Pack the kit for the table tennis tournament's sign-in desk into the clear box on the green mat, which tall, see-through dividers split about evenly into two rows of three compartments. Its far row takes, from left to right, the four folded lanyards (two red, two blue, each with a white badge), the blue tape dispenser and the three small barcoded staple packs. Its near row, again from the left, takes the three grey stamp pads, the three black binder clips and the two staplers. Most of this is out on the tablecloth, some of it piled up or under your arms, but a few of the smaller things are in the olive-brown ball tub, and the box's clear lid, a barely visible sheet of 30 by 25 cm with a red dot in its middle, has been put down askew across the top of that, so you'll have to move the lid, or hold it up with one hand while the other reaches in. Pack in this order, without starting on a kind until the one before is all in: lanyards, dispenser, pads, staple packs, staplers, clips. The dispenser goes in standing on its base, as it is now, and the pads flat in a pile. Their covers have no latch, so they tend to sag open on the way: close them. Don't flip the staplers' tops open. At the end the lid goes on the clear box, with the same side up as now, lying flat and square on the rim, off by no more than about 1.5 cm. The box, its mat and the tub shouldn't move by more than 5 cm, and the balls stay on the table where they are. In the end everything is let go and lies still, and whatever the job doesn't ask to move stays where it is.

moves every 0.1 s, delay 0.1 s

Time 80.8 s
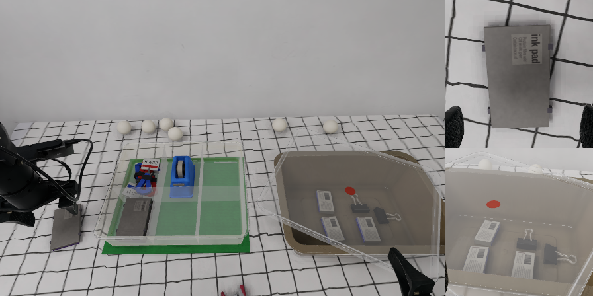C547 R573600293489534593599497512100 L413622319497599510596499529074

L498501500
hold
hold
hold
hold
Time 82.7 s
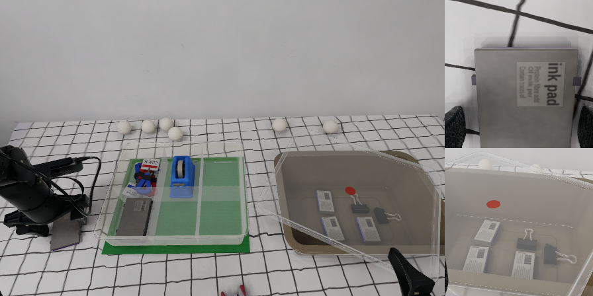C547 R573600293489534593599497512100 L411637322498599510595499531068

L501501501500501500488
L501501500500501500488
L501501500500501500488
L501501500500500500488
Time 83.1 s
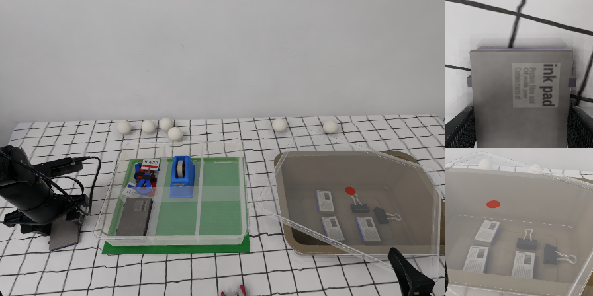C547 R573600293489534593599497512100 L411637322498599511595499531056

L501501500500500500494
L501501500500500500494
L501494500500500500494
L501487500500500500504
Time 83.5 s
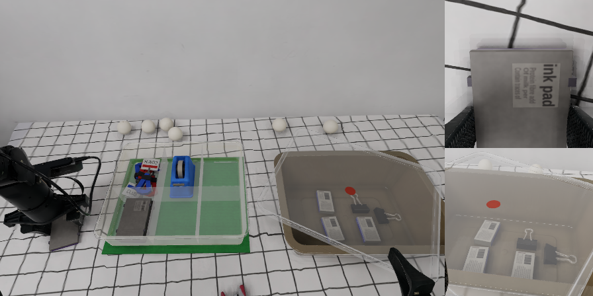C547 R573600293489534593599497512100 L411637322498599511595499531056

L502473499499503500500
L502459500500505500500
L505446501501507501500
L508440501501509501500
